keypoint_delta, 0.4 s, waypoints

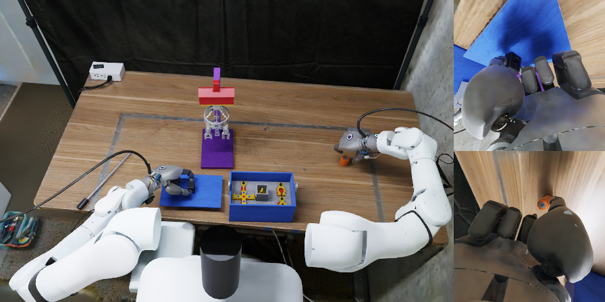R 470 1222 875, 13 98 11, 67 0 -74, 44, tips 7 -133 240, 12 -191 244, 17 -136 140, 37 -141 133, 51 -143 120. L -118 1234 743, 52 86 -1, 1 0 100, 29, tips -37 144 237, -36 182 239, -8 145 143, 13 145 141, 30 153 122. Camera 1292, 1 81 59, 100 -1 0

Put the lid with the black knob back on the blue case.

R500500500497500503503500497t500500500i500501500m500500500 L497376504508495473509495531i500500500r500500500
